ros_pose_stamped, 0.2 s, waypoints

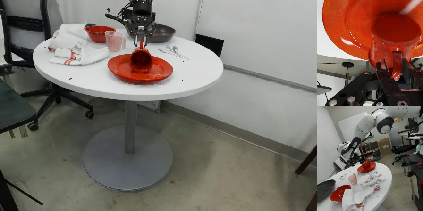R 642 -194 116, -46 -43 -78, 69 -72 -1, 26. Camera 27 -766 361, 69 50 -53, 64 -76 10
pose: {position: {x: 0.6418, y: -0.1941, z: 0.1155}, orientation: {x: 0.874, y: 0.354, z: -0.310, w: 0.121}}
gripper: {position: 0.0263}

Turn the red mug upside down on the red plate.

pose: {position: {x: 0.6462, y: -0.1983, z: 0.1202}, orientation: {x: 0.870, y: 0.356, z: -0.315, w: 0.128}}
